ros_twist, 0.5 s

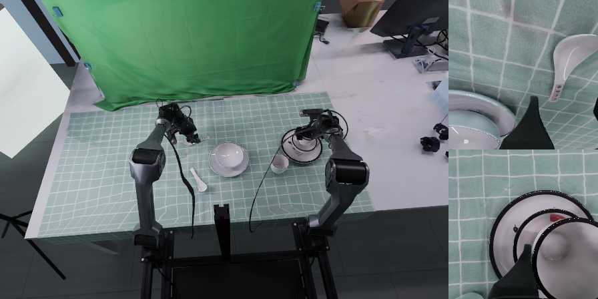R 392 -348 100, 38 -1 -93, -1 -100 1, 74. L 454 143 56, 9 -35 -93, 96 26 -1, 61. Camera -194 25 1022, 51 -1 -86, -6 -100 -2

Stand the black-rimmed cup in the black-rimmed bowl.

right_twist: {linear: {x: -0.002, y: -0.001, z: -0.024}, angular: {x: 0.01, y: 0.00, z: 0.00}}
right_gripper: {position: 0.050}
left_twist: {linear: {x: 0.000, y: 0.000, z: 0.000}, angular: {x: 0.00, y: 0.00, z: 0.00}}
left_gripper: {position: 0.062}
